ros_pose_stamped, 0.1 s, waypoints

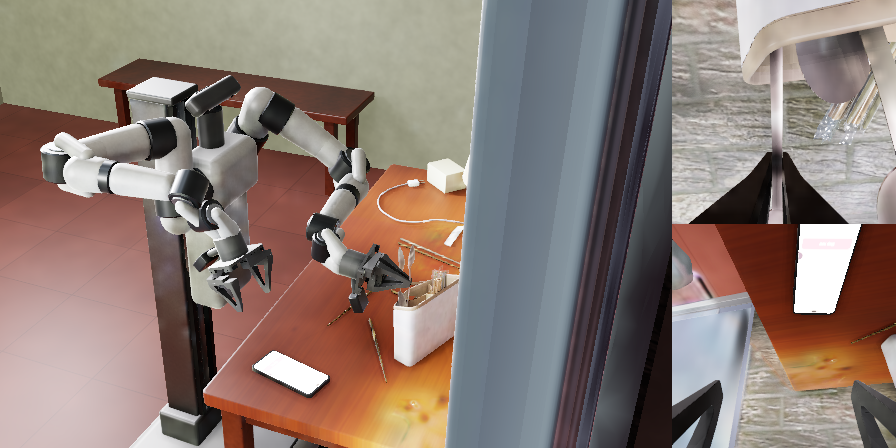R 319 -334 208, 42 -7 -91, 18 98 0, 80. L 573 -154 206, 99 8 -14, -7 100 6, 6. Base. Camera 1038 -1513 1133, -36 80 -49, 91 42 0
right_pose: {position: {x: 0.3193, y: -0.3343, z: 0.2084}, orientation: {x: 0.090, y: 0.972, z: -0.018, w: 0.216}}
right_gripper: {position: 0.0803}
left_pose: {position: {x: 0.5735, y: -0.1541, z: 0.2065}, orientation: {x: -0.005, y: 0.756, z: 0.046, w: 0.653}}
left_gripper: {position: 0.0064}
base: {forward: 0.0000, left: 0.0000, turn_left: 0.000}

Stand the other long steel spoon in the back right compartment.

right_pose: {position: {x: 0.3193, y: -0.3338, z: 0.2085}, orientation: {x: 0.093, y: 0.972, z: -0.019, w: 0.216}}
right_gripper: {position: 0.0805}
left_pose: {position: {x: 0.5736, y: -0.1540, z: 0.1972}, orientation: {x: -0.001, y: 0.755, z: 0.047, w: 0.654}}
left_gripper: {position: 0.0000}
